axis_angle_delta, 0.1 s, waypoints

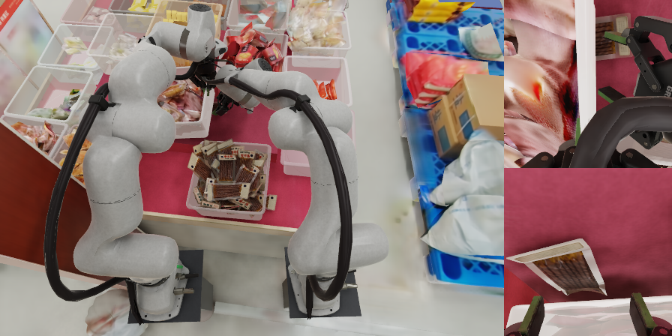R 689 89 134, 12 60 -79, -98 20 0, 81. L 669 115 250, -11 8 -99, -10 -99 -7, 7. Camera -158 -46 1181, 45 -1 -89, -3 -100 0

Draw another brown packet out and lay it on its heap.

right position: 0.8 -0.8 -1.4; rotation: -0.97 0.15 -0.18 0.9; gripper: 8.1
left position: 0.0 0.0 0.0; rotation: 0.34 -0.13 0.93 0.1; gripper: 0.0
